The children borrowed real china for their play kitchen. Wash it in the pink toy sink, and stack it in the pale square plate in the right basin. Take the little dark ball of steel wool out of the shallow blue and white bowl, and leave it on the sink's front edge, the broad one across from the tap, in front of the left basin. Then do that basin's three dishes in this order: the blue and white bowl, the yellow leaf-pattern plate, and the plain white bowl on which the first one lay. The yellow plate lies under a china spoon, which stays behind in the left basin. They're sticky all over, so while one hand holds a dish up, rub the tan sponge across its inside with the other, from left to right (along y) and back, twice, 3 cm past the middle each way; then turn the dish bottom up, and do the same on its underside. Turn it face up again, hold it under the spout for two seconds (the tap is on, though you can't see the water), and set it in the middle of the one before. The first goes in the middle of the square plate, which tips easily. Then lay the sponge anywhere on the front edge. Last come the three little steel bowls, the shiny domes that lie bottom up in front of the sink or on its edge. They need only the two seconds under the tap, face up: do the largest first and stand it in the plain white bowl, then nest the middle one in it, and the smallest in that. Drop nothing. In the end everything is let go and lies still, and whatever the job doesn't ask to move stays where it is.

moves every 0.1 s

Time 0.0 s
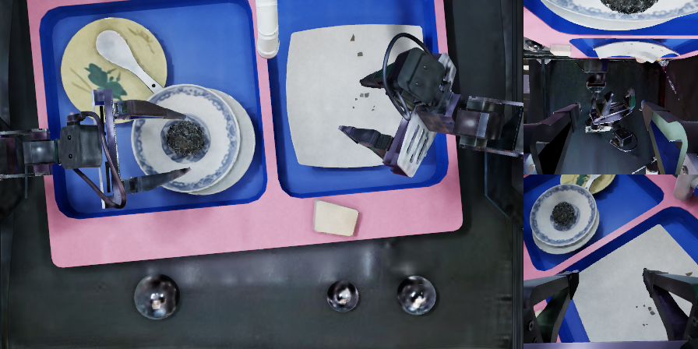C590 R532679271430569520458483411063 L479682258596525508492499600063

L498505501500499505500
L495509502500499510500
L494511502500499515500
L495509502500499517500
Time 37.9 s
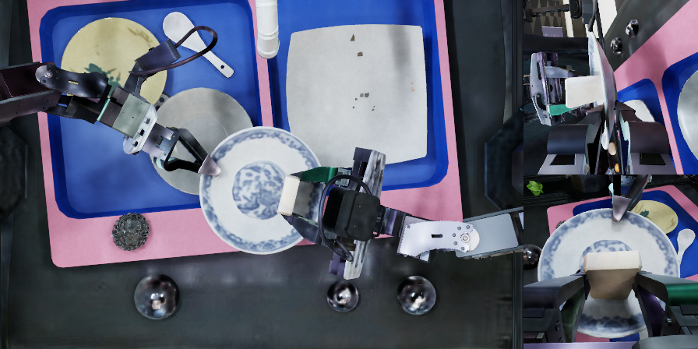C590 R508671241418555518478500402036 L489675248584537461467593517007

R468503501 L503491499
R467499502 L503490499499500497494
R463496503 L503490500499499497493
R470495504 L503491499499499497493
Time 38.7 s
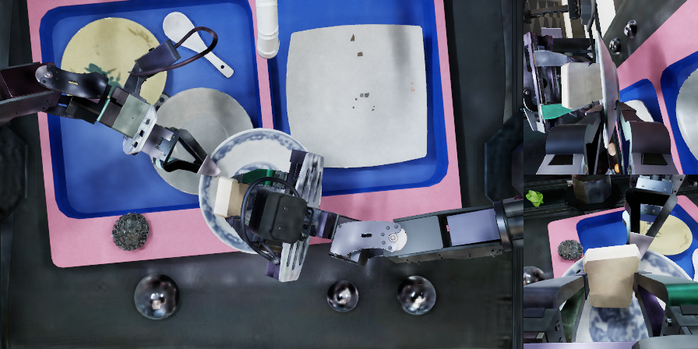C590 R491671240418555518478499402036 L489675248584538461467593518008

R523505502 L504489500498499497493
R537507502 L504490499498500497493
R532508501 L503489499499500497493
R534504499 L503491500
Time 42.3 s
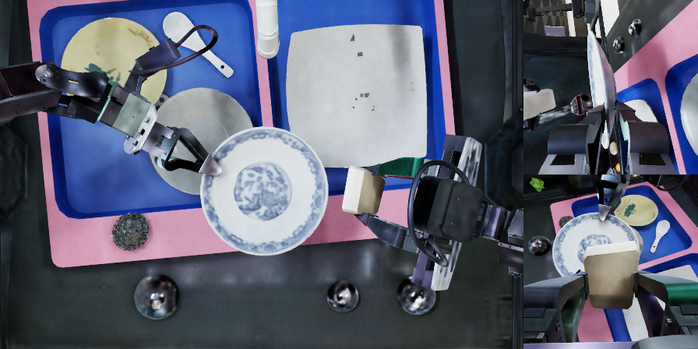C590 R529649243425563518476499403036 L490674248585536461468593516006

R519496498500499498490 L501494499
R515498498 L501494498
R512499498 L501494499
R511499497 L501494499
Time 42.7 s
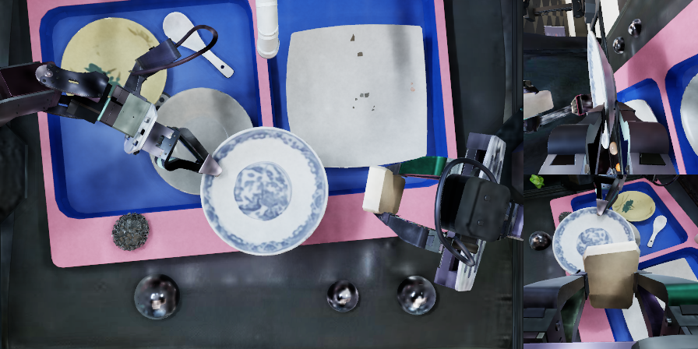C590 R534647243425564517476498403036 L490674248585536461468593516006

R510499498501499498490 L501494499
R510499497 L501494499
R509498498 L501494499
R507499497 L501493499
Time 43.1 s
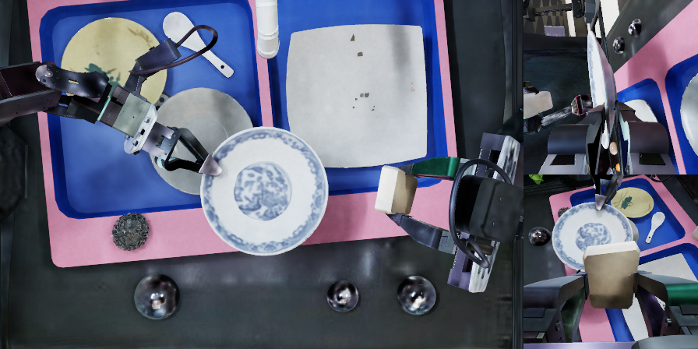C590 R537647243426565517476499403036 L490674248585536461468593516006

R504500498 L501494499
R502501498 L501494499
R501502499 L501494499
R501502499 L501494499
R501501499 L501494499
R501502498 L501494499
R501502498 L501495499
R501502498 L501495499
R501501499 L501495499
R501502499 L501494500
R501502498 L501496500
R500502499 L501496499
L501495499
L501495499
R501502498 L501495499
L501495500
L501490500498500494495
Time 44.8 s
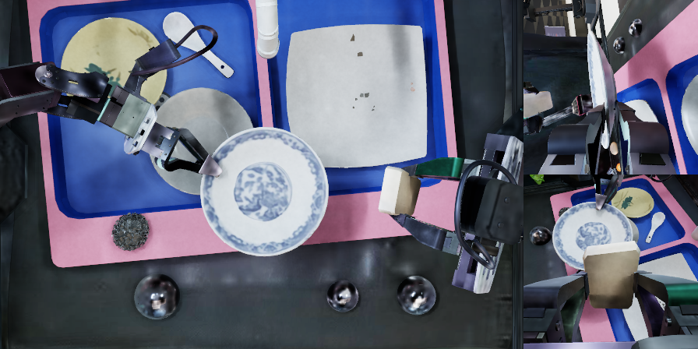C590 R538646243426565517476499403036 L490673248585535460469594516006

R501502499 L501485499495500489495
L500483500492500485495
L499484503490499484495
L499484504488499483495
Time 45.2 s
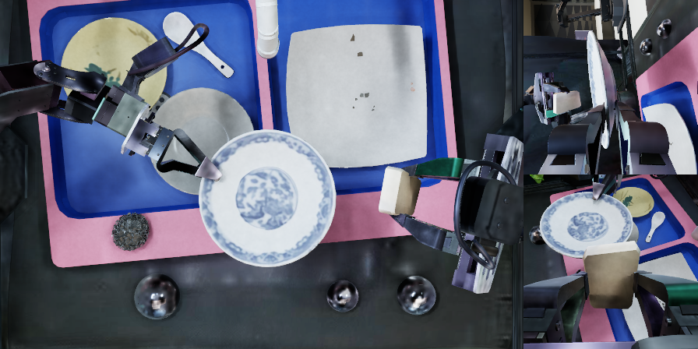C590 R538647243426565517477499403036 L491666247589515457488599510006

L498485503488498483495
L498485503488499483495
L498485504489499483495
L498484504489499482495
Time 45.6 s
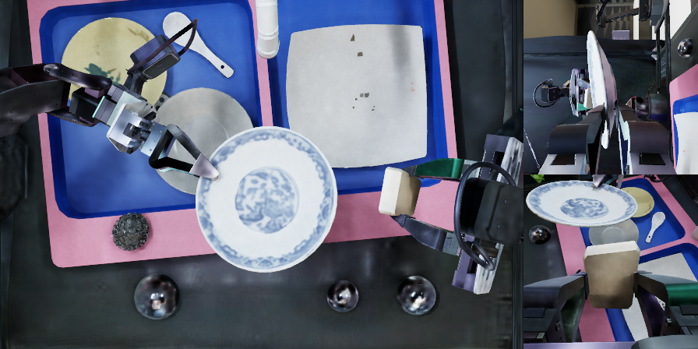C590 R538647243426565517477500403036 L491659247589489456511599498006

L497484504489498482495
L497485503488499483495
L497484500489500483495
L497485498489500482495
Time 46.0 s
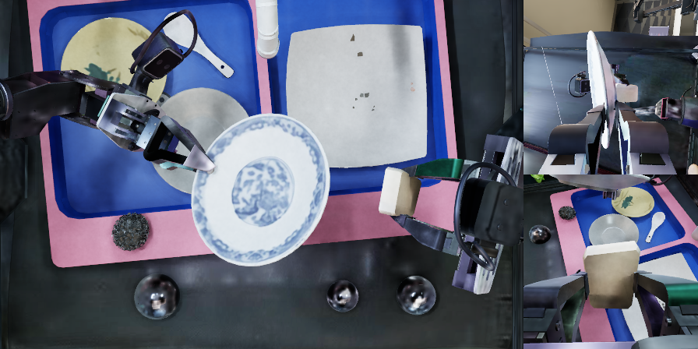C590 R538647243426565517477500403036 L490653249585465461532594486006

L497482498490500481495
L498482499491500482495
L498484499492500484495
L498490500478512499495
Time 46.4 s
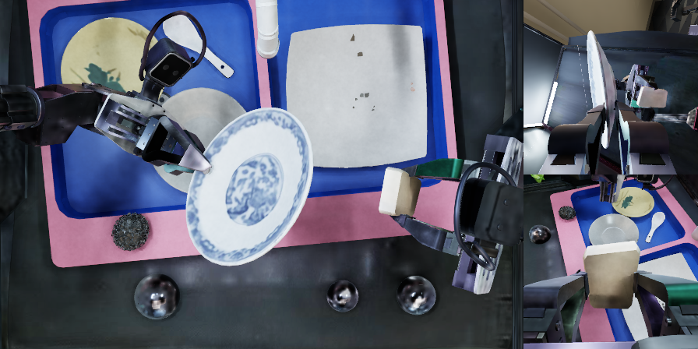C590 R538647243426565517477500403036 L490647249576445466548584474006

L498495499465526513495
L499499499458533520495
L499500499456534521495
L499500499456534521495
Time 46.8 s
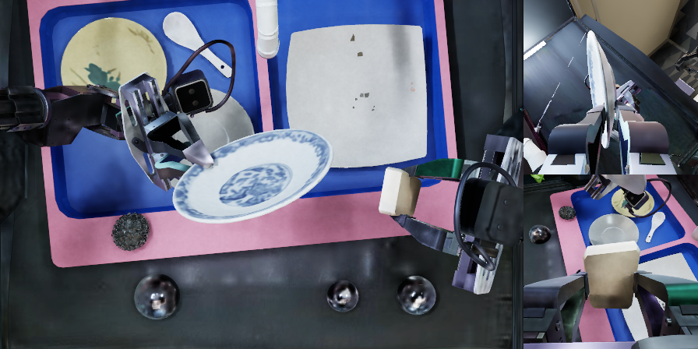C590 R538647243426565517477500403036 L490647249575444465509561421006

L498499498456535521495
L498500498456535522495
L498500498456535522495
R498495500500500501490 L498500497455535522495
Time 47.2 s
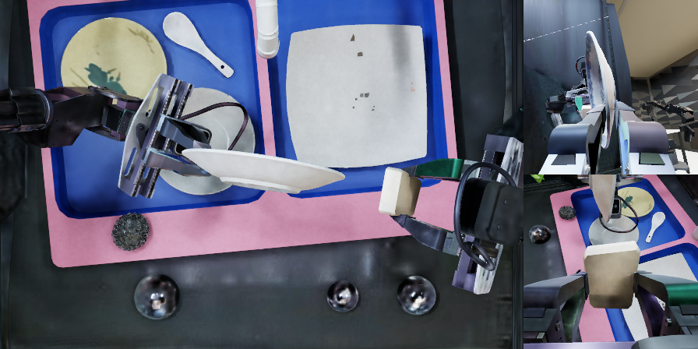C590 R538647243426565517477500403036 L490646250574444463459505409005

R496490500500500502490 L498501497455535522495
R491477501501500505490 L498501498456534522495
R487467500502500508490 L498501498461531519495
R488470500501500508490 L497501498471523514495
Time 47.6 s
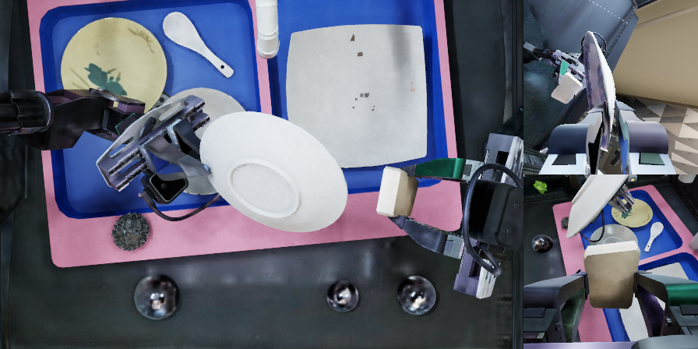C590 R536642243424562518477500403036 L491646250573443463434456439005

R489474499501500507490 L497501497476519512495
R490475500501500506490 L497501498478518511495
R490477499500500506490 L497502498480516511495
R492479499500500505490 L497502498484513509496
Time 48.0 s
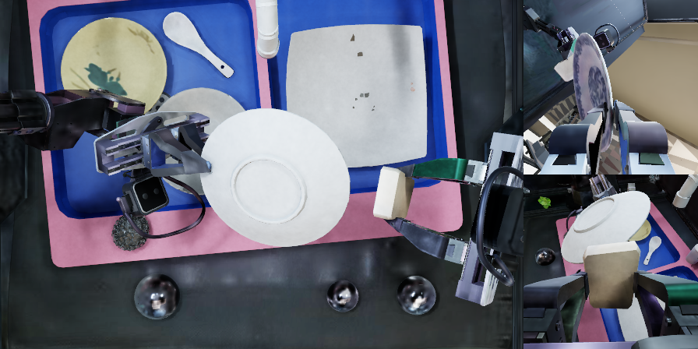C590 R533635243420557519477500403036 L491646251572442463431433472005

R493482499500500504490 L496501497486511507496
R493484500500500504490 L496501498488509506496
R495489499 L496501497492507504496
R496488499500500503490 L496501498486511507496
